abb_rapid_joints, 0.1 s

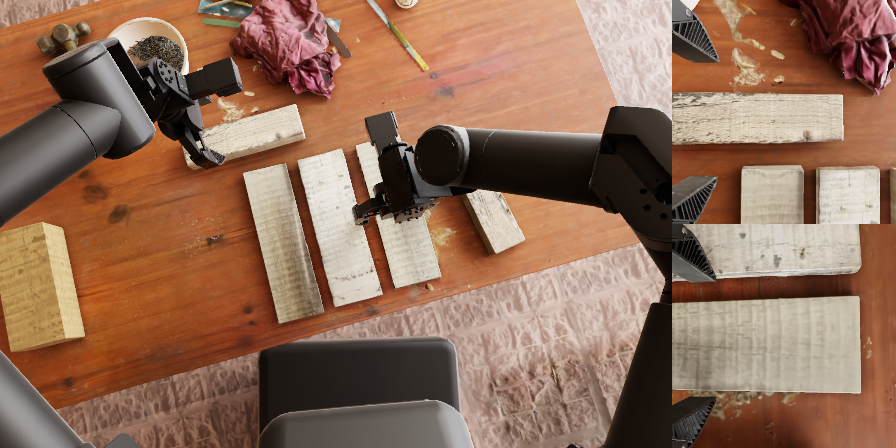R joints 81 -158 -52 -93 -160 28 -46, 394 -73 6, 0 0 -100, 26 -97 0, 108. L joints 77 137 57 -84 50 37 -43, 527 257 68, 6 -20 -98, -96 -27 0, 108. Camera 207 0 945, 17 4 -98, 1 -100 -4
T_ROB_R: MoveAbsJ [81.1,-157.7,-51.7,-92.7,-159.5,28.0,-46.1], vmax, fine, tool0;
T_ROB_R: g_MoveTo 108.0;
T_ROB_L: MoveAbsJ [76.8,137.2,56.5,-84.4,50.2,37.2,-43.1], vmax, fine, tool0;
T_ROB_L: g_MoveTo 107.6;

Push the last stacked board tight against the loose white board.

T_ROB_R: MoveAbsJ [81.2,-156.9,-51.7,-92.9,-158.7,28.2,-44.6], vmax, fine, tool0;
T_ROB_L: g_MoveTo 108.0;
